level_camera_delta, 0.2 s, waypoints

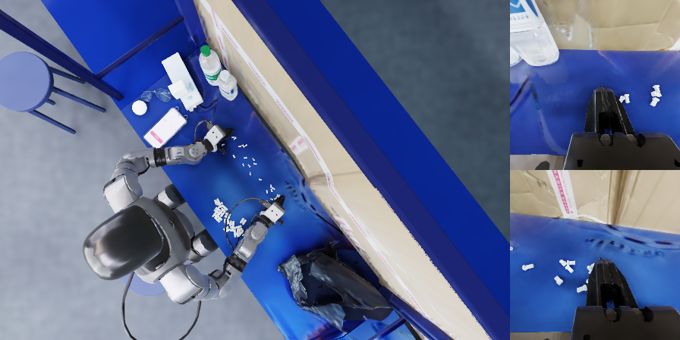R 100 995 -49, 58 42 70, 77 0 -64, 0. L -90 995 201, 70 43 57, 63 0 -78, 0. Camera 1003, 0 100 5, 100 0 0

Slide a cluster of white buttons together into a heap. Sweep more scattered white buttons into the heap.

R484502518500498501500 L499503499498501502500
